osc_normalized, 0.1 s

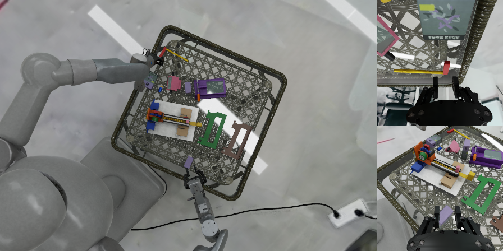R 388 -233 182, 39 76 -52, 90 -44 2, 25. L 636 227 62, 47 13 -88, -31 95 -3, 24. Camera 414 -191 1491, 7 7 -99, 71 -70 0

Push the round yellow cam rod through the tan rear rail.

[0.000, 0.000, 0.000, 0.000, 0.000, 0.000, 0.30, 0.003, 0.012, -0.015, 0.021, -0.001, -0.018, 0.29]
